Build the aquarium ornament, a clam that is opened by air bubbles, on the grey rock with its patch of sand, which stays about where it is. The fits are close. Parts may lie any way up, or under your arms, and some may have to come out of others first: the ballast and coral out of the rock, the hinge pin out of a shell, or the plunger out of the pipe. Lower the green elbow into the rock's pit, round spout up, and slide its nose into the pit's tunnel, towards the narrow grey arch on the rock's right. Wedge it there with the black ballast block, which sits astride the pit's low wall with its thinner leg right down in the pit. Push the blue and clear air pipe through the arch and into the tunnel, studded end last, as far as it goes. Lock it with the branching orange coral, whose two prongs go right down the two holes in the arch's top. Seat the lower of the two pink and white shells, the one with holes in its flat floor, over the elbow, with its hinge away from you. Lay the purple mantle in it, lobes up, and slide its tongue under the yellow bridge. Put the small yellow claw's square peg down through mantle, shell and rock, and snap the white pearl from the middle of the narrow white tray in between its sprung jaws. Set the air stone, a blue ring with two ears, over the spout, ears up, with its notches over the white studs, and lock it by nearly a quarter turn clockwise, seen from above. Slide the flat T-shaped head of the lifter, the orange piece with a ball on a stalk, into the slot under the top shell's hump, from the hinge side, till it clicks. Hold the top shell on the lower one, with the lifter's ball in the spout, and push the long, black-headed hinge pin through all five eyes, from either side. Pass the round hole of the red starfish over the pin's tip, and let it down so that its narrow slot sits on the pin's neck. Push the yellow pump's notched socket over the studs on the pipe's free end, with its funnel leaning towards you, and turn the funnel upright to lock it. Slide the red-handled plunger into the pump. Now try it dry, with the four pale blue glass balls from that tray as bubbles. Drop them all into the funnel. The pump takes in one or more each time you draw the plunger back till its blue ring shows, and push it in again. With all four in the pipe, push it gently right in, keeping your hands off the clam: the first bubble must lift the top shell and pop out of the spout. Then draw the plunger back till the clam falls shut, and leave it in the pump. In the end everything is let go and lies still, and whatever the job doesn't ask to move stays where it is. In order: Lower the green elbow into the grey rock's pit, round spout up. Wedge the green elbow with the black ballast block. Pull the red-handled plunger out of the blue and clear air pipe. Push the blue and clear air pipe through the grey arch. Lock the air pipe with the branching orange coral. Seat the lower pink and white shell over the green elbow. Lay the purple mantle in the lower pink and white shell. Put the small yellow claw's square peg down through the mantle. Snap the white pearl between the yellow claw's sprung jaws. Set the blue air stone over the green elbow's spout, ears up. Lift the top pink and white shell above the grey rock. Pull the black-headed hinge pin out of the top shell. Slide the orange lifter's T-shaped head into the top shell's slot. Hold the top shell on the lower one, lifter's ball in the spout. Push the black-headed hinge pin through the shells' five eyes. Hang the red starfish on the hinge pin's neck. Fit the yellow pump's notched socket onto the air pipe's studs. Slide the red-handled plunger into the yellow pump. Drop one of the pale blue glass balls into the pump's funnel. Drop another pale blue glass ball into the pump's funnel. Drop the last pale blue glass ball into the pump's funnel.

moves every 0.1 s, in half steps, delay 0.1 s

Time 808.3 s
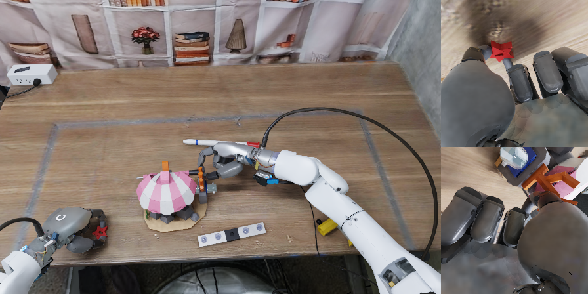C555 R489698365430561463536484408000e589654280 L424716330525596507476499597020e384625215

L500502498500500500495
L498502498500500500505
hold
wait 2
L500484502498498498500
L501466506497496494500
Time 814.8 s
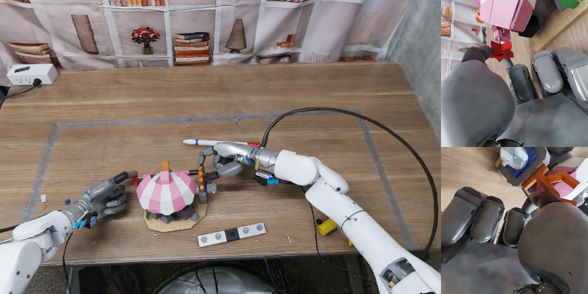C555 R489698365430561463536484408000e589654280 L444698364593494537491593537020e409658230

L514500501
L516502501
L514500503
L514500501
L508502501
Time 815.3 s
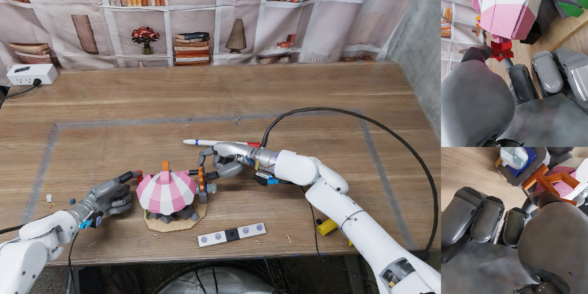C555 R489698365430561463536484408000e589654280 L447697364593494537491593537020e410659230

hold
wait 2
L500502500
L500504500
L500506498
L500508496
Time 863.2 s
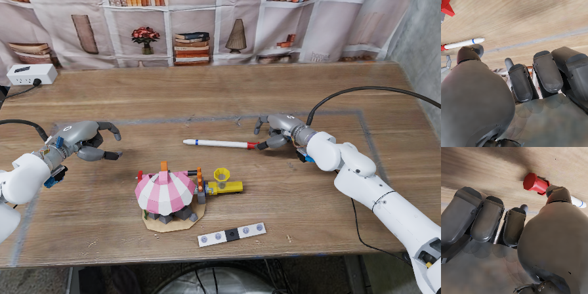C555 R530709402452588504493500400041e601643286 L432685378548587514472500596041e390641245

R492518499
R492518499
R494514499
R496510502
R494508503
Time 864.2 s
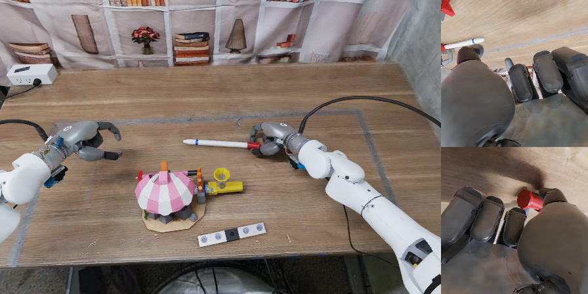C555 R527716402452588504493501400019e597645286 L432685378548587514472500596041e390641245

R502498502500500500494
R500498502500500500494
R500498502500500500494
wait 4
R512478497
R525458494
R547452494502498500490
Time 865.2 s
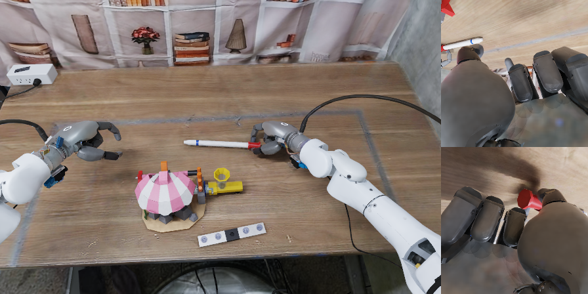C555 R528713401452588503493500400017e599644286 L432685378548587514472500596041e390641245

R557460489
R555474487
R556480483500496500490
R558480477498494502490
R572482478
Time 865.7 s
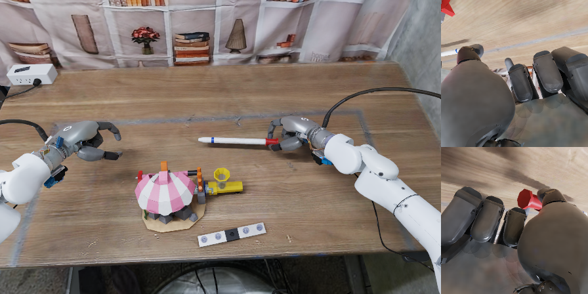C555 R541705398451587502496500400017e608638282 L432685378548587514472500596041e390641245

R547490488
R542494481500496500490
R551490472500494502490
R577492472498496498490
R548496484
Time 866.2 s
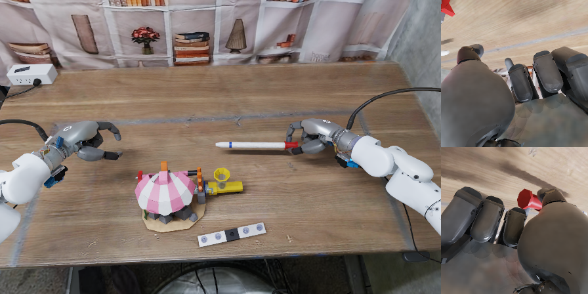C555 R555702392451587500500499400017e614633277 L432685378548587514472500596041e390641245

R542500479500498500490e509494483
R549500466500496502490e514492479
R572504460498496500490
R564512455498494500490
R552522450498494500490
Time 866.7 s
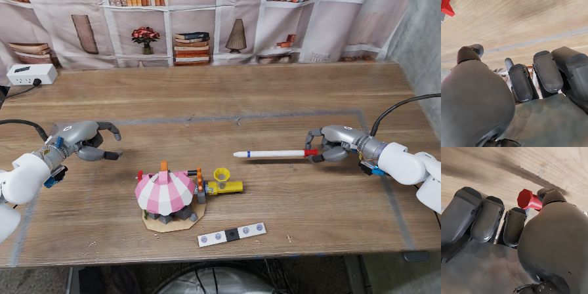C555 R569702384451587497504499400017e618629273 L432685378548587514472500596041e390641245

R544526452498496502490
R531518468
R516520473498498500490
R504520474498496500490
R502524472e495516490
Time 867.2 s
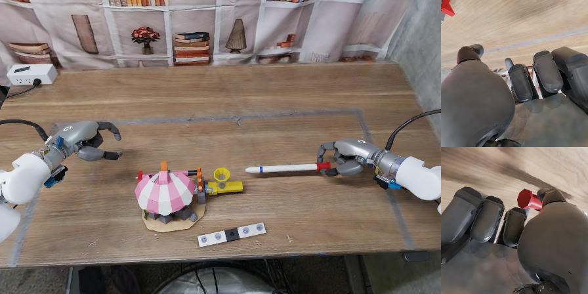C555 R575707376450586494508498400017e620628271 L432685378548587514472500596041e390641245

R504522478498498500490e495516490
R504514482
R505508488500498500490
R503510488
R503512488
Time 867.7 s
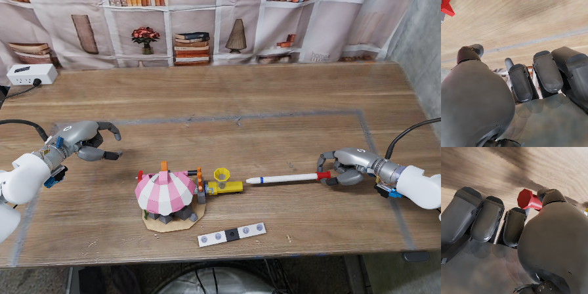C555 R575710372450586493509497400017e619630269 L432685378548587514472500596041e390641245

R501510488
R499510488
R501506492
hold
hold
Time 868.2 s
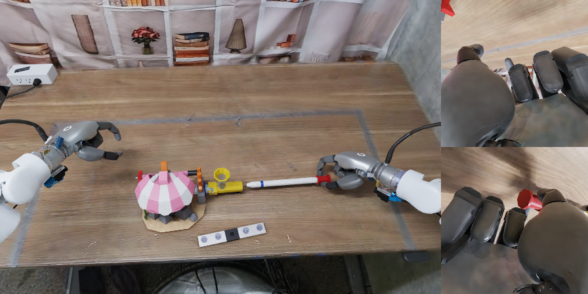C555 R576712370450586493510497401017e619631268 L432685378548587514472500596041e390641245

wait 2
R492502497500498500490
R482502496
R474500498
R474498498498498502490
R478498498
R482498500
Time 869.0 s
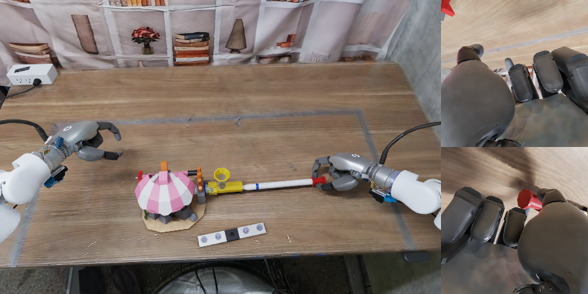C555 R571712369450586491511496401017e619631268 L432685378548587514472500596041e390641245

R482498498
R484498499
R484498499
R484498499
R488498499e497510492
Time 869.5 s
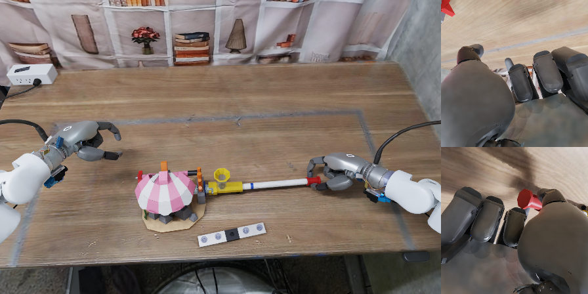C555 R568712369450586491511496401017e619631267 L432685378548587514472500596041e390641245

R494498499e497510492
hold
hold
hold
hold
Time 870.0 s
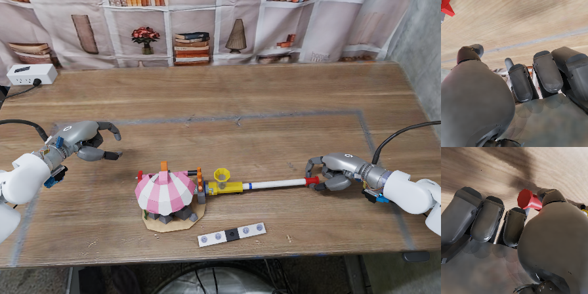C555 R567712369450586491511496401017e619632266 L432685378548587514472500596041e390641245

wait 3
R480500498
R462502495502502500490
R468500493
R471500491
R474498496
R470498493
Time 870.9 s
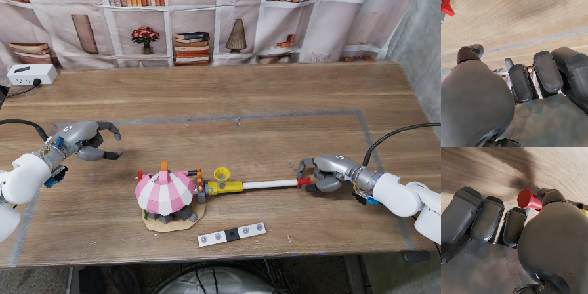C555 R560712368450586492510497401017e619632264 L432685378548587514472500596041e390641245

R482500496
R486498497
R484500499
R482500496
R484500497
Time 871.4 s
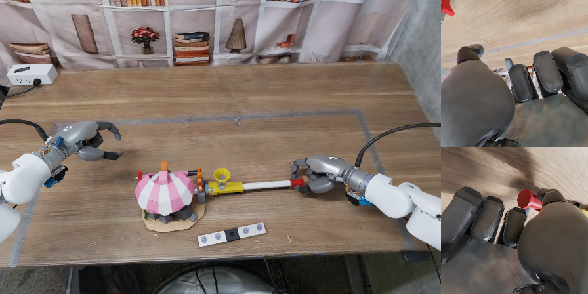C555 R556712367450586492510497401017e619633263 L432685378548587514472500596041e390641245

R484500497
R484500497
R488500497
R494500497
hold
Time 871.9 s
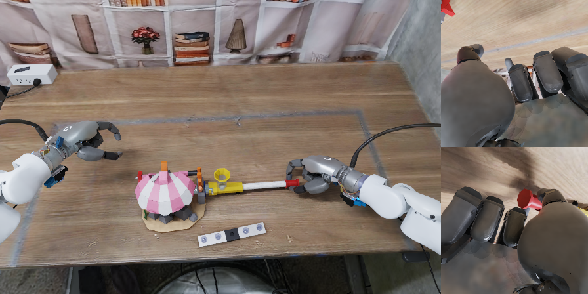C555 R553712367450586492510497401017e619633263 L432685378548587514472500596041e389641245

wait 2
L523462490500506500500
L544426478500512500500
L563406469504516500500
L569414464504516500500
L569438464502516500500
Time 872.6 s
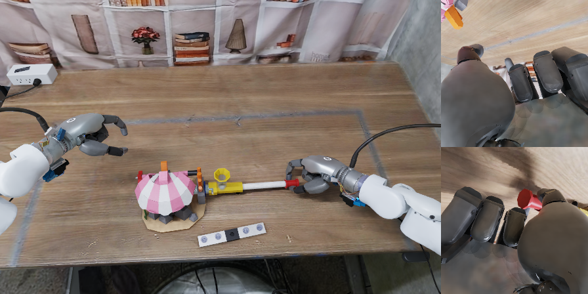C555 R553712366450586492510497401017e619633263 L441672374549587510480500598041e387638244

L561454467502516500500
L557462469500514500500
L534476483500508500500
L540480481502510500495
L551484472500512500495
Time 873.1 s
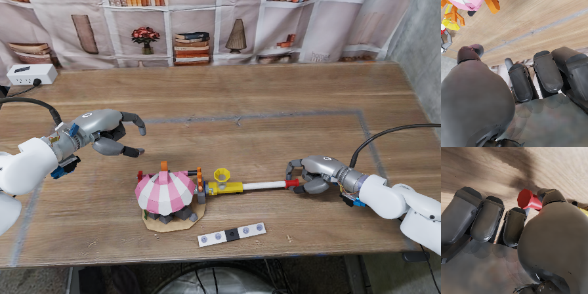C555 R552712366450586492510497401017e619633263 L454663367550587505491500600041e386636244

L567482464500516500500
L569490464500516500500
L569498464500516500500
L569504464500516500500e501500512
L569512464500516500500e503504512
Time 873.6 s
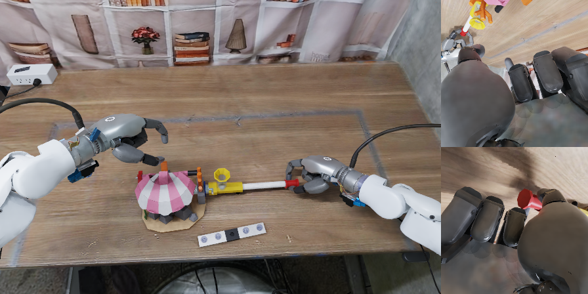C555 R552712366450586492510497401017e619633263 L471661358550587498505500600038e387637246

L567520464500516500500
L567524464498516500500
L544514478500510498500
L540520477500510498495
L548532476500512500495
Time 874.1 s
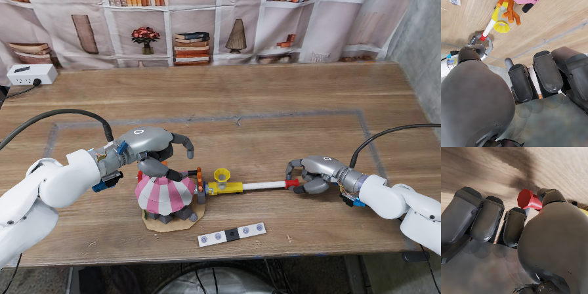C555 R552712366450586492510497401017e619633263 L483665351549587493515499599037e389639248

L559542467498514500500
L538526479498510500500
L536528481498508498500
L542540481500510500500
L553552470498512500500
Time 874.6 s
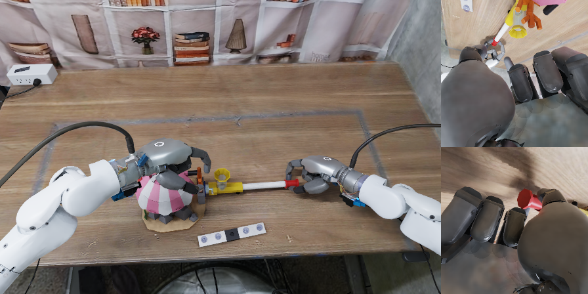C555 R552712366450586492510497401017e619633263 L493672346548587489523499597033e392643250

L534532481498508498500
L532534483498508498500
L536546483500508500500
L546558474500510500500
L532536481498508500500
